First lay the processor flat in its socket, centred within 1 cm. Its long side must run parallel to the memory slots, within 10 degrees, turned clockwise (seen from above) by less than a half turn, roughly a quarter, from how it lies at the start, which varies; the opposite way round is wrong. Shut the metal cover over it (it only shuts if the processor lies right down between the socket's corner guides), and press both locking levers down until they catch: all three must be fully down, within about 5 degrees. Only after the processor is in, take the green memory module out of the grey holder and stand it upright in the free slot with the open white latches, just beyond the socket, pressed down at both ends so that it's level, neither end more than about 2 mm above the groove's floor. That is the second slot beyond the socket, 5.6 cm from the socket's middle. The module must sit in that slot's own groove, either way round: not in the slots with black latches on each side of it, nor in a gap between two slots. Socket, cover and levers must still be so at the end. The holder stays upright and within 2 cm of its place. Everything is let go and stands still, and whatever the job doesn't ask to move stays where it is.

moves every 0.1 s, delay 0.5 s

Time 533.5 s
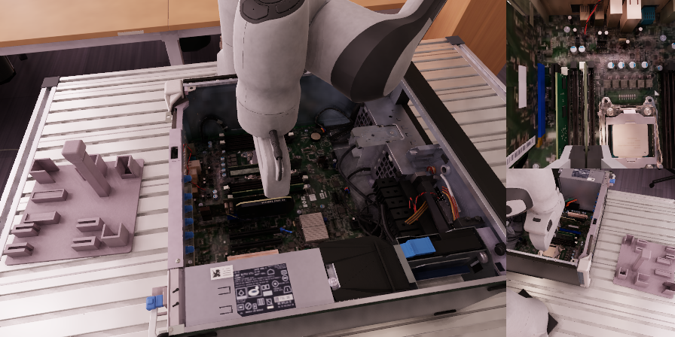C554 R503615335500600500485500599002e571533428

R499499502
R499499502
R499499502
hold
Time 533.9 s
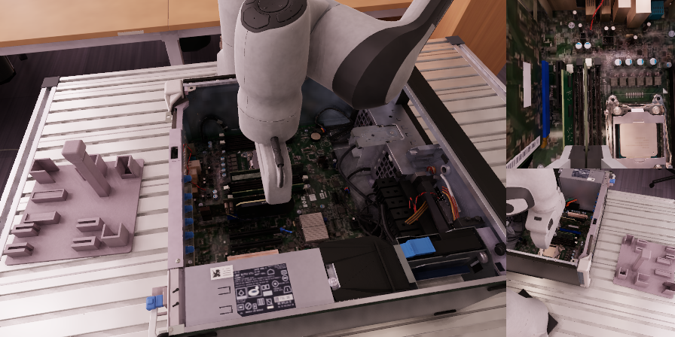C554 R503616333501600501486500599002e572532426

hold
R499499502
R499499502
R499501502
R499503502
R499505501
R499507501
R499506500
R498504500
R498502499
R498501499
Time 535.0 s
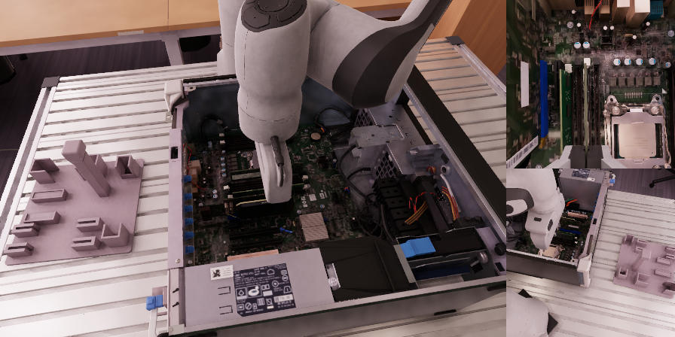C554 R503617334501600500486500599002e571532427

R499501498
R499501499
R498501499
R498500499
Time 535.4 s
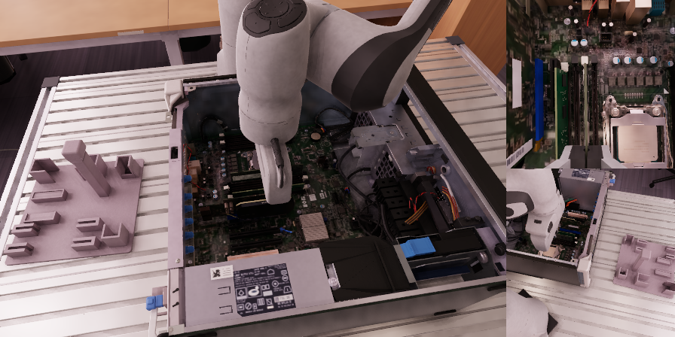C554 R503618335500600500485500599002e572532427

R498500499
R498500498
R499500498
R499500498
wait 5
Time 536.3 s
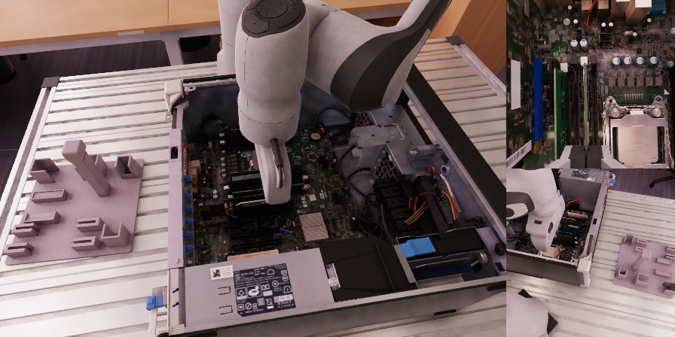C554 R503618335501600500486500599002e572532426

hold
R501500498
R501501498
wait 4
R500501500
hold
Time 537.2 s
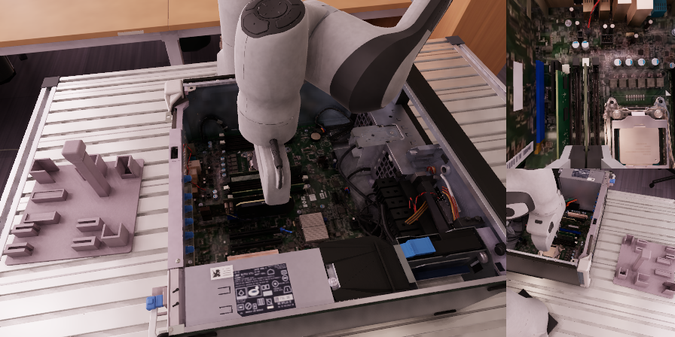C554 R503618334500600500485500599002e572533426

hold
hold
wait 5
R501500500
R501501500
